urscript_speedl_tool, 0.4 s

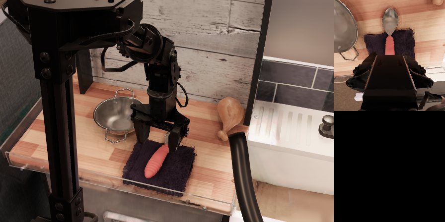R -13 506 503, -2 100 -7, 92 -1 -40, 45. Camera 560, 0 66 75, 100 0 0

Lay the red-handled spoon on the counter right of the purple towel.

speedl(in_tool([0.001, 0.000, 0.001, 0.00, 0.00, 0.00]), a=5)
rq_move(36)
